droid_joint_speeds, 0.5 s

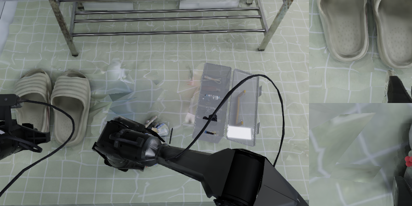R joints 65 135 -110 -3 67 90, 203 138 13, 1 3 -100, -38 -92 -3, 14. L joints 21 56 -39 -16 48 24, 237 336 168, 50 0 -86, 2 -100 1, 20. Camera 9 49 761, 45 0 -89, -1 -100 0

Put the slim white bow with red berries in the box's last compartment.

[0.00, 0.12, -0.23, 0.00, 0.05, -0.01, 0.91, 0.00, 0.00, 0.00, 0.00, 0.00, 0.00, 0.81]
